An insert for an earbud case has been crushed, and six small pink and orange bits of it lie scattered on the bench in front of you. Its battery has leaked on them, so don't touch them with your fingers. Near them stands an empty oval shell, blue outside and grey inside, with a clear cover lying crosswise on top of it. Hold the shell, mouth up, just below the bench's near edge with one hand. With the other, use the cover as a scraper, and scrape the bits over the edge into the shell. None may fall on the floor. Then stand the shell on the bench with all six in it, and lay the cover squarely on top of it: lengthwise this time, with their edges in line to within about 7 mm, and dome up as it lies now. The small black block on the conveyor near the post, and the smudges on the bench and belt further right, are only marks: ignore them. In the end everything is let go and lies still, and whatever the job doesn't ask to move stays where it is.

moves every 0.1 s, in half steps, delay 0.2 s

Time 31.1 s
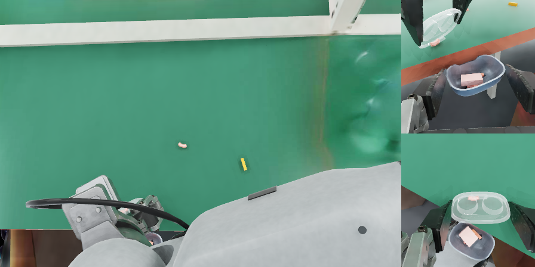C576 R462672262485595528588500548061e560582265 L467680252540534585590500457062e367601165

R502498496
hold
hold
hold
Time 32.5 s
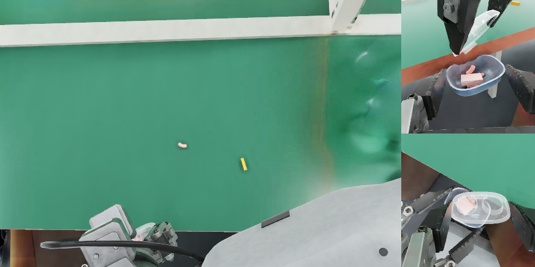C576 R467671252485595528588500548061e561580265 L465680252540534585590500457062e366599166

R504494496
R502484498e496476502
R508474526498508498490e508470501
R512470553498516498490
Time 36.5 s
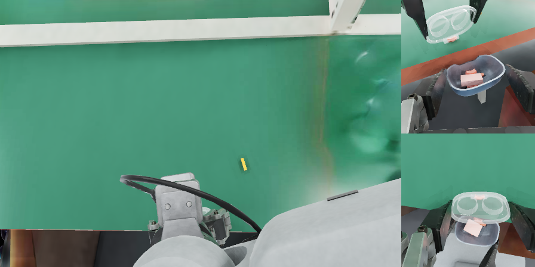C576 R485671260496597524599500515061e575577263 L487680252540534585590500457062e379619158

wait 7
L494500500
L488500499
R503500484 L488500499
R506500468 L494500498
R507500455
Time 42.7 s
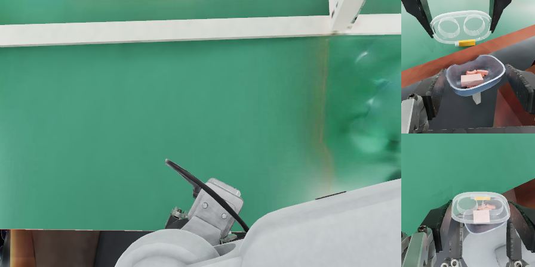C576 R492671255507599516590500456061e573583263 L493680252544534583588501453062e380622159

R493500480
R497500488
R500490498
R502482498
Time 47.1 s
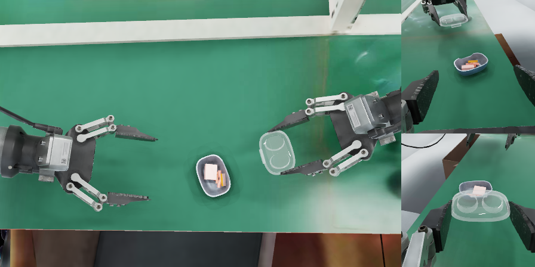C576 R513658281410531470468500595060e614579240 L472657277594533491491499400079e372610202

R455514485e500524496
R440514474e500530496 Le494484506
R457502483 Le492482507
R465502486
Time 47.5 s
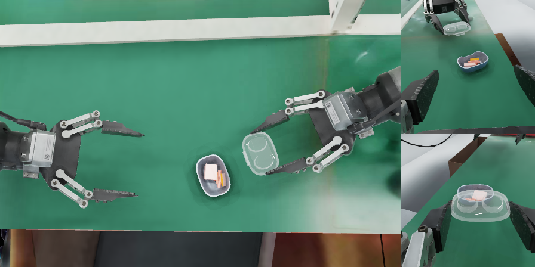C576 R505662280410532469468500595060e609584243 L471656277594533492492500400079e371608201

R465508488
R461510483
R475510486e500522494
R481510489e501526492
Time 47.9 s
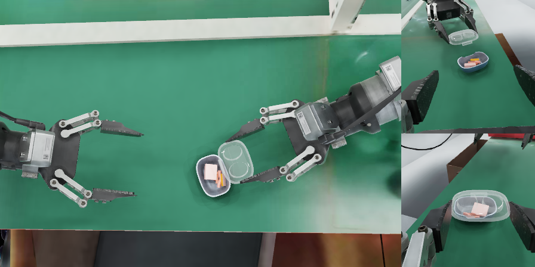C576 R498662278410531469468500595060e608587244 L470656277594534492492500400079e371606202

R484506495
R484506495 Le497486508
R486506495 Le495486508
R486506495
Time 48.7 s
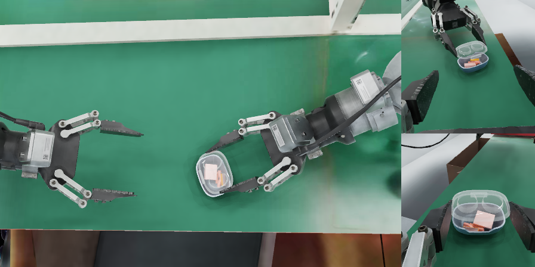C576 R492665275410531469467500594060e607592243 L470656277594534492492500400079e370604202

hold
hold
hold
hold
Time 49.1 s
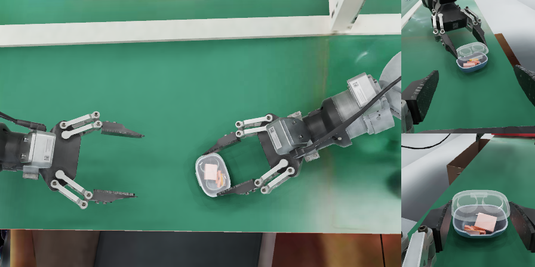C576 R491666275410531469468500595060e607594243 L470656277594534492492500400079e370604202

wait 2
R500506500
R502514500500496500490
R502516498
R500512502502496500490
R502508500
R500504500e502514494
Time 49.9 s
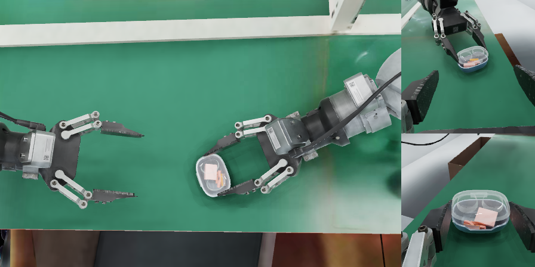C576 R491668275411531467465500594060e605595244 L470656277594534492492500400079e370604202

R502502498500500500520e503512492
R502500500498500500520
R502500500500500500517
R500500502500500500505
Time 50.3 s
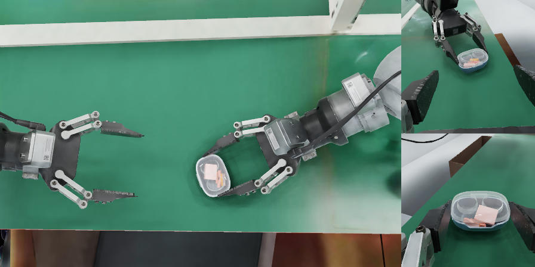C576 R492669275411532466465500594075e605596243 L470656277594534492492500400079e370604202

hold
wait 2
R506476502
R514454505
R541436519
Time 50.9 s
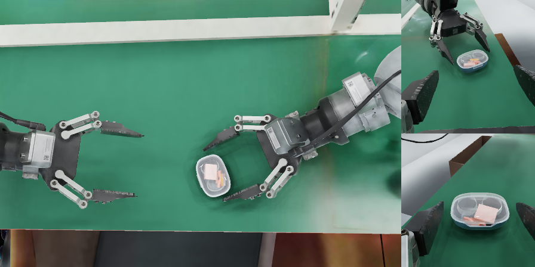C576 R492668275411531466465500593079e606595243 L470656277594534492492500400079e370604202

R564434528
R574438533e536476473
R572444533e530482476
R542466521
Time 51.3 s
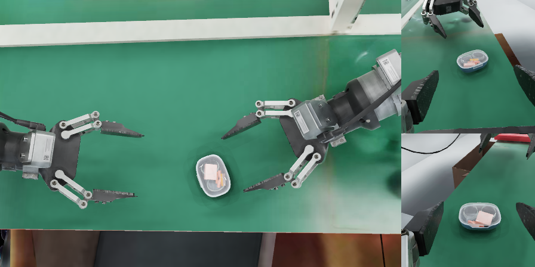C576 R503655279412531466464501593079e611590240 L470656277594534492492500400079e370604202

R513488511
R500500500
hold
hold
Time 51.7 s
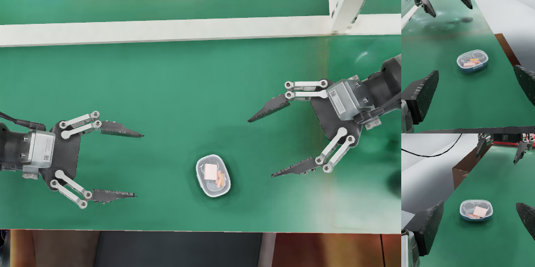C576 R508651281411532467465500594079e614589238 L470656277594534492492500400079e370604202

hold
hold
hold
hold
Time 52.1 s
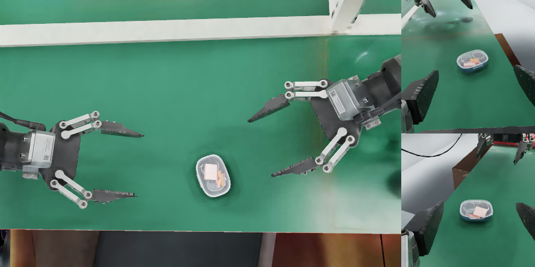C576 R508651281411532466465500594079e614589238 L470656277594534492492500400079e370604202

hold
hold
hold
hold
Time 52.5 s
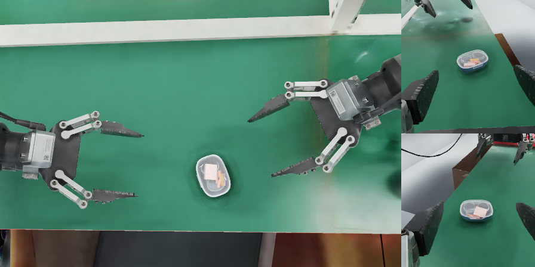C576 R508651281411532466465500594079e614589238 L470656277594534492492500400079e370604202

hold
hold
hold
hold
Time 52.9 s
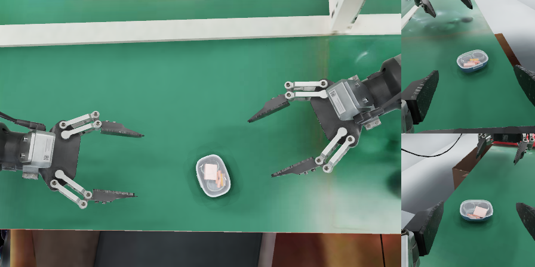C576 R508651281411532466465500594079e614589238 L470656277594534492492500400079e370604202

done
